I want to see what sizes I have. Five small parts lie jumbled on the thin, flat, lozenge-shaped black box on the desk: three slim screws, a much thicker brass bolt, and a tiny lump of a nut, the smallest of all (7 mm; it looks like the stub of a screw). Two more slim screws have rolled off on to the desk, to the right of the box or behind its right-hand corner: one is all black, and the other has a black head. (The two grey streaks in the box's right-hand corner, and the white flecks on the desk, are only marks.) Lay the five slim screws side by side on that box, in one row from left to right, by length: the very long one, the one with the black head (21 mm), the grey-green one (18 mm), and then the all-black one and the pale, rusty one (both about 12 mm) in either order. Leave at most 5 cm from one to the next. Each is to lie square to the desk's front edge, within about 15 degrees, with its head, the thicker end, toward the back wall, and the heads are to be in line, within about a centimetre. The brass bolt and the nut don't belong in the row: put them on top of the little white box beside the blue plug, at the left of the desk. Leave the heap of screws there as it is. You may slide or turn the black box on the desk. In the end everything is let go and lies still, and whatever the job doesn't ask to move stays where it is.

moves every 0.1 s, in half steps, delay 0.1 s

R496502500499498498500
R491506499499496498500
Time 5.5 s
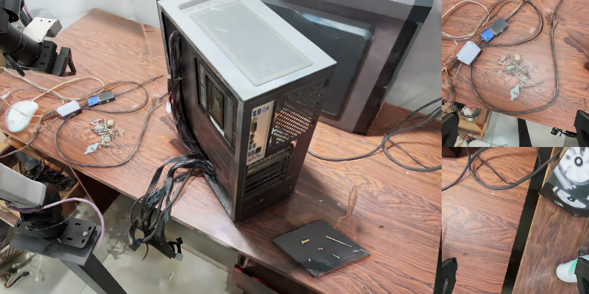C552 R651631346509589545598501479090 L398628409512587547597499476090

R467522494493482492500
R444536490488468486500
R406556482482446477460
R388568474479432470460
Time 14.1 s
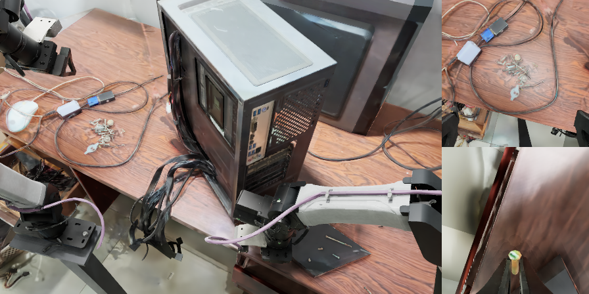C552 R534703323501600497510503599006 L398628409512587547597499476090

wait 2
R502502499
R502506499
R502510499
R502514499
R502514499500500500514
R504514499500500500511
R506510498499500498508
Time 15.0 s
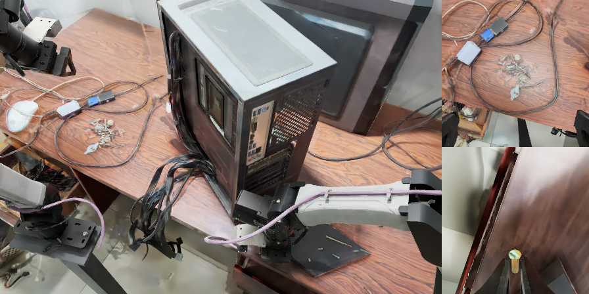C552 R533703324500600498510502600013 L398628409512587547597499476090

R507508497
R509488496
R509466496
R518442497
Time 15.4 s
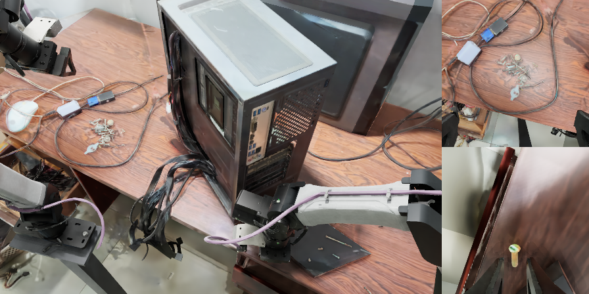C552 R533703324500600498510502600017 L398628409512587547597499476090

R526422500499504498500
R564428504500512500500
R593434512501520502500
R638454522503530501500
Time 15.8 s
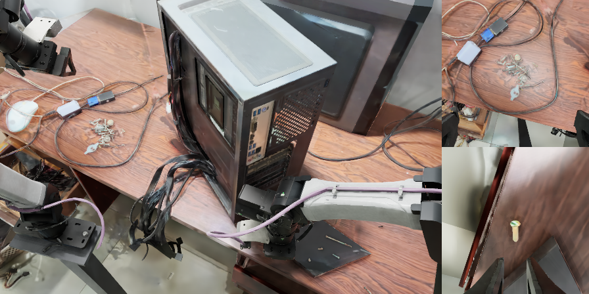C552 R537697324502600497512503599017 L398628409512587547597499476090

R660474528503536501500
R660490528503536503500
R646496530504534505500
R605512525507524506500
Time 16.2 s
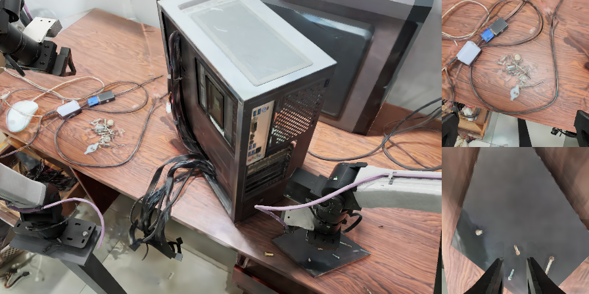C552 R564694327504600495532504595017 L398628409512587547597499476090

R574528518507516506500
R539534510507506506500
R516530507507500506500
R499512509507496508500
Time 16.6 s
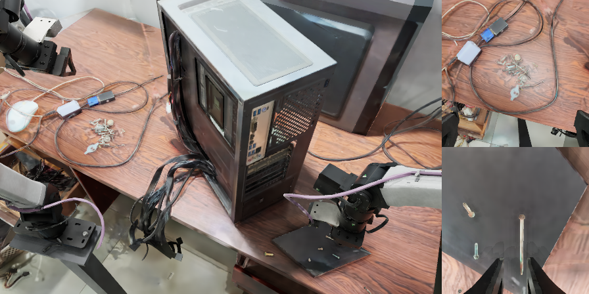C552 R577698329503600494542504590017 L398628409512587547597499476090

R499504509507496506500
R503500503
R508500499
R509500496
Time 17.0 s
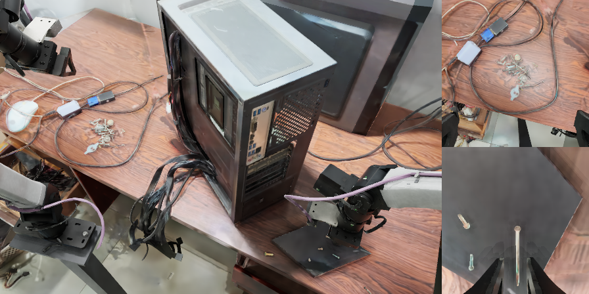C552 R575699330500600497542503591017 L398628409512587547597499476090

R509500496
R507498497
R503494501
R501494502
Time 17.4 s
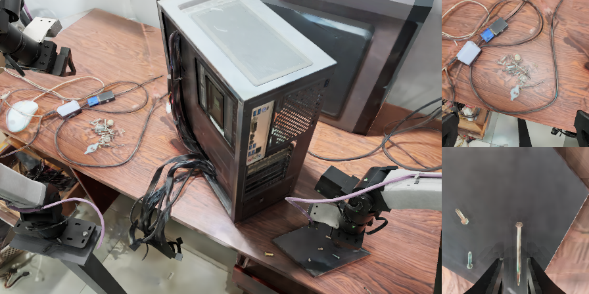C552 R576700329501600496541503591017 L398628409512587547597499476090

R501496502
hold
hold
hold
